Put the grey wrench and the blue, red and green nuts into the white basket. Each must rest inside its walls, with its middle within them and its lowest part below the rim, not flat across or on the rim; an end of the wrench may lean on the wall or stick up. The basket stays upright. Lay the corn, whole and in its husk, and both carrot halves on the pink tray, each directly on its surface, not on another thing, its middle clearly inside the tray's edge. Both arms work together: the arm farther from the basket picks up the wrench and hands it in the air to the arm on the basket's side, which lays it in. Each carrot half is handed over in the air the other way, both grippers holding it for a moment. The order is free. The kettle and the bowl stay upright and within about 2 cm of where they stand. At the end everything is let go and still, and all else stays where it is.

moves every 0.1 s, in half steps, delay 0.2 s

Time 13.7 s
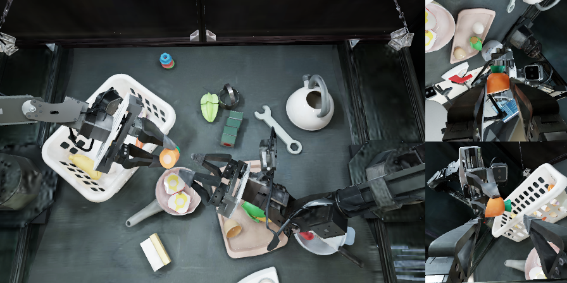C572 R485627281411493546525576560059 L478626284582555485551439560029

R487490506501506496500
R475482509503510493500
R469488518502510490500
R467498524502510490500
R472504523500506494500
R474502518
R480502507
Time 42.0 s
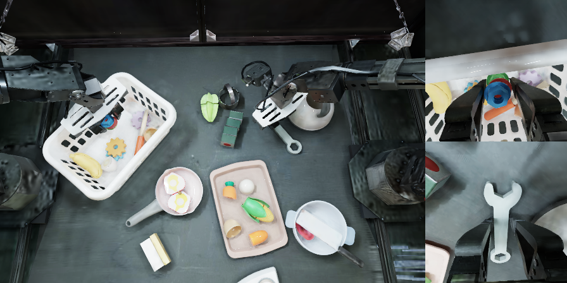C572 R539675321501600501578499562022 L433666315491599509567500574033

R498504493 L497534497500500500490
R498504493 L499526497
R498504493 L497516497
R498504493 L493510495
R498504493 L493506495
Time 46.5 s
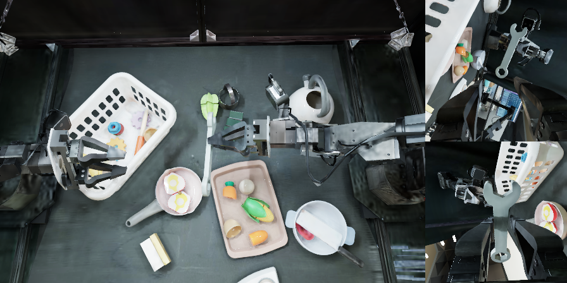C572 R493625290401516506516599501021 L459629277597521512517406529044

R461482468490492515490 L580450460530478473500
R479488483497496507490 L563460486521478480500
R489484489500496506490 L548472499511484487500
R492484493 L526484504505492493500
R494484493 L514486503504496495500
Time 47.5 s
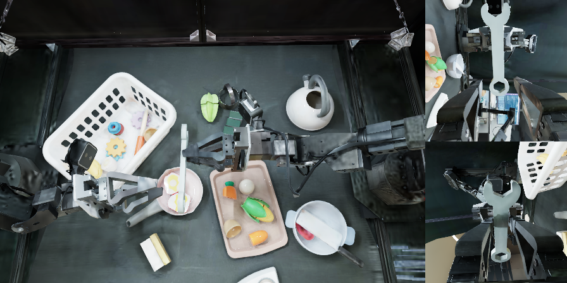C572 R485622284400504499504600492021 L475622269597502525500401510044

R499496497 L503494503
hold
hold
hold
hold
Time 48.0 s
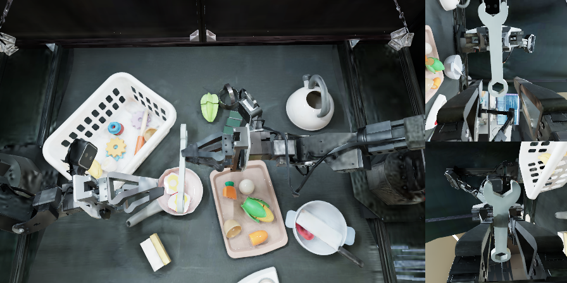C572 R484621283400503499503600492021 L476621269597501525499400509044

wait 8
L519502507501498498500
L540504518503494499500
L546502520501494498500
L540498513
L532498506
L524500505
L518500503497502501500
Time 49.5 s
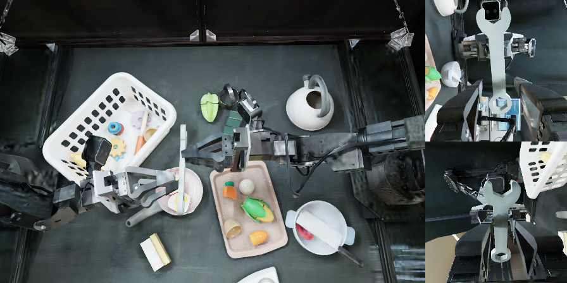C572 R484621283400503499503600492021 L484621272596500528498400508044

L513500499
L506500500
hold
hold
hold
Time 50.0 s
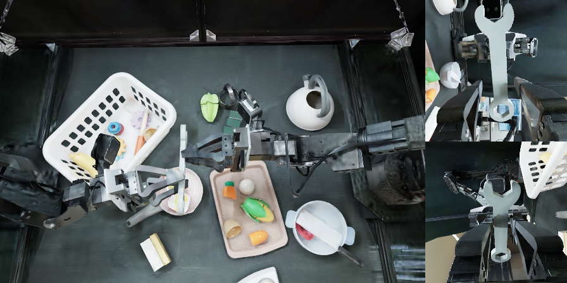C572 R484621283400503499503600492021 L487621272596501528499400507044

hold
hold
L500498500500500500460
L500498500501500498460
L500498500500500500470
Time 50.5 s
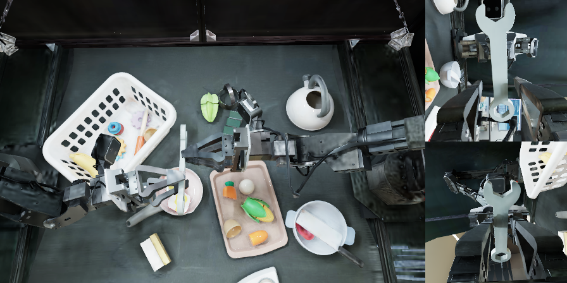C572 R484621283400503499503600492021 L487621272596501527499400508031

L500500500500500500481
L499500502500500500481
L500500500500500500481
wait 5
R499500502500500500514
R502502501500500500511
R500500500500500500509
hold
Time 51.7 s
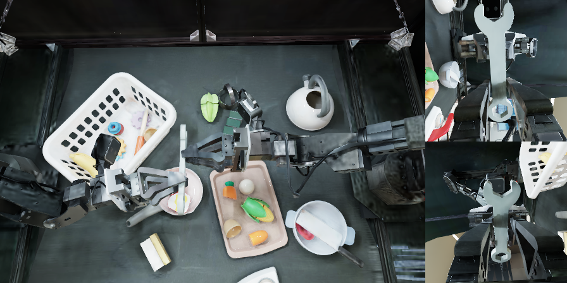C572 R484621283400503499503600492031 L487621272596501527498400508020

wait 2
R533504502 L476500491500502500490
R567504505499502497500 L453500482500504500490
R587500504 L427498499499506502490
R587500504 L413498520500508506490
R564502506 L416506540502512516490
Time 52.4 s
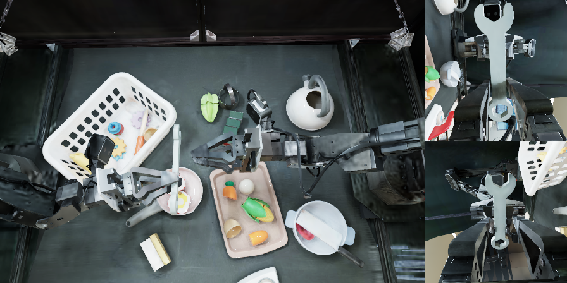C572 R493621283400503499503600492031 L481621271597501526498400509020

R543506504 L423516547504516523490
R524510505 L430530548509518532490
R513510505 L432540542513518537490
R507508505 L432550538519516544490
R506510502 L434554537522512549490
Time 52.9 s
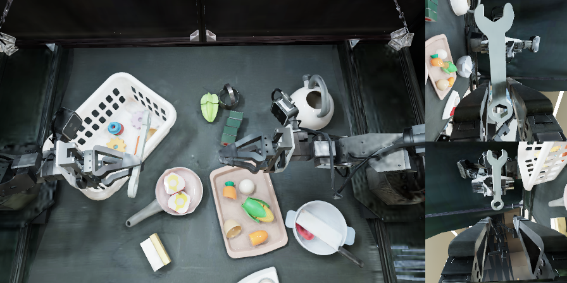C572 R501620283400503499503600492031 L464622281598516515515401506020

R506510502 L439558536525510557490
R505510504 L441562535526510564490
R504510501 L448558533524512570490
R501506503 L453560533524512576490
R501504503 L458562531518514580490
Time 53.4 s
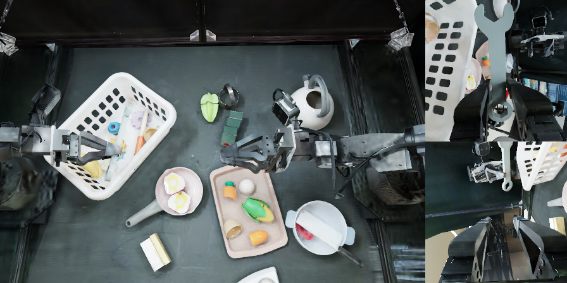C572 R502620283400504499504600492031 L450634289584553513555417488020

R502504501 L462562526516514579490
L465564525514514580490
L468566522512514580490
L463576511506512571490
L460580504502508561490
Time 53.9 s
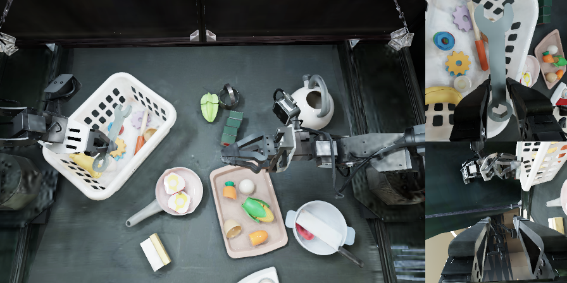C572 R502621283400504499504600492031 L440648296540591515590465473020

L477572499501506537490
L497560497501504513490
L506548496
L505540493
L500532494499500502490
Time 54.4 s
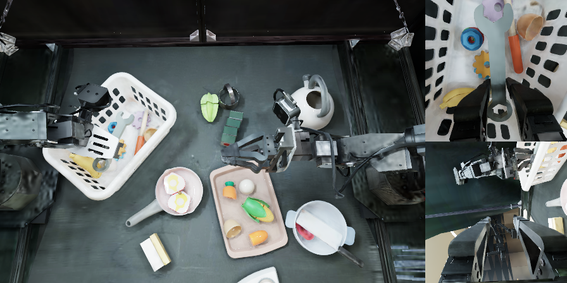C572 R502621283400504499504600492031 L436661297517597516594489468020

L500524494500500500490
L500516494
L497514490
L495510491
L495508491
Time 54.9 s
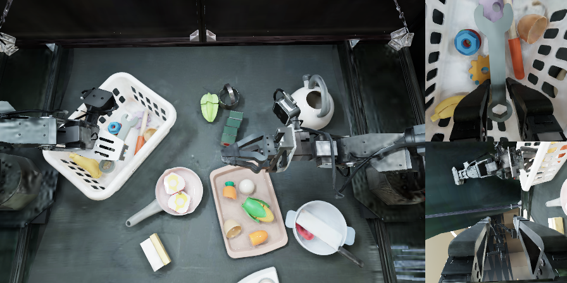C572 R502621283400504499504600492031 L437665298518597517594487469020

L493508491497502503514
L493508491497502503512
L496506494499500502510
L499504497
hold
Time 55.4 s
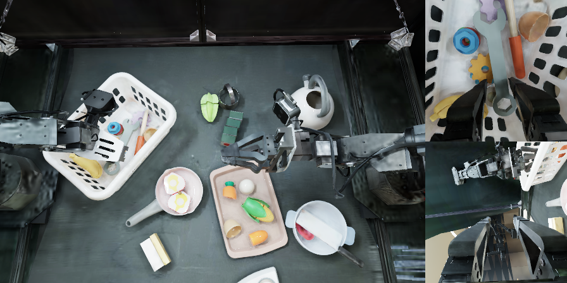C572 R502621283400504499504600492031 L437665297518597516594488469031

hold
L503478497500500496500
L504456495500500494500
L503428493501502492500
L506408490502502490500
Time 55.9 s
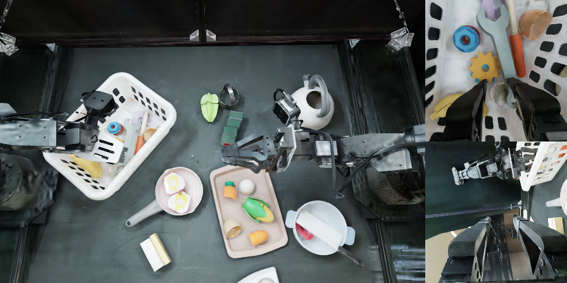C572 R502621283400504500504600492031 L436664296518597516594488469031

L500394489500500494500
L492390486
L488406491499500502500
L489422496500500504500
L499452504
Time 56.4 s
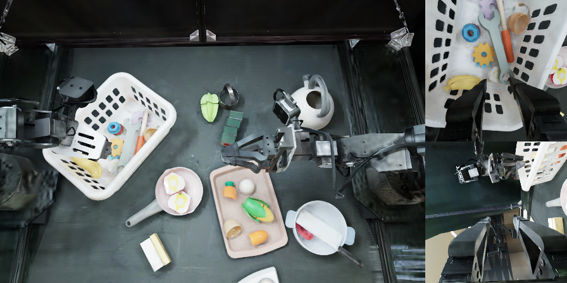C572 R502621283400504500504600492031 L434644294519597516594486469031

L505474509
L510486508
L509490506
L506490507
L506492507
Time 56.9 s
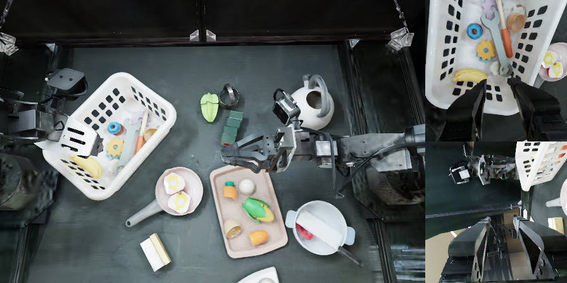C572 R502621283400504500504600492031 L434640294517597516594488468031

L506492507
L506490507
L504494506
L503496503
hold
hold
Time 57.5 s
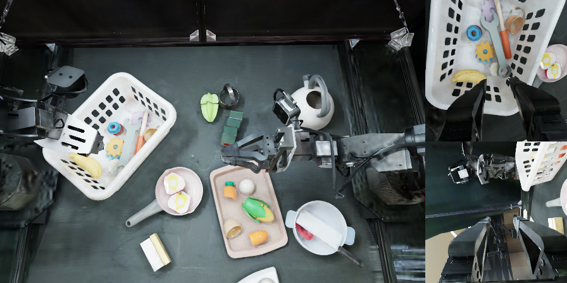C572 R502621283400504500504600492031 L434639294518597516594488468031

hold
hold
hold
hold
hold
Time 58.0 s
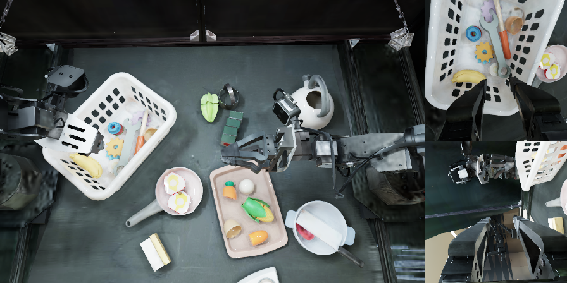C572 R502621283400504500504600492031 L434639294518597516594488468031

hold
hold
hold
hold
hold
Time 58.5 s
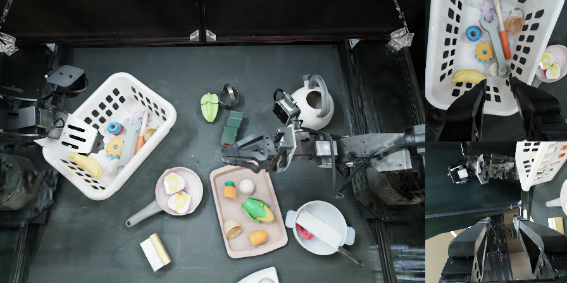C572 R502621283400504500504600492031 L434639294518597516594488468031

hold
hold
hold
hold
hold
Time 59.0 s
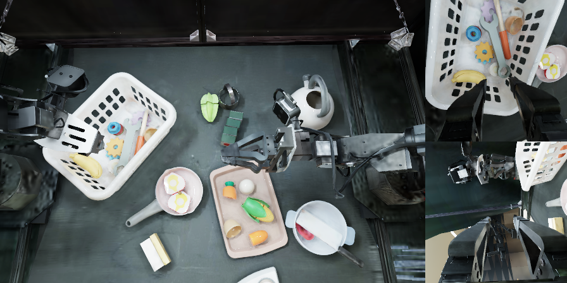C572 R502621283400504500504600492031 L435639294518597516594488468031

done
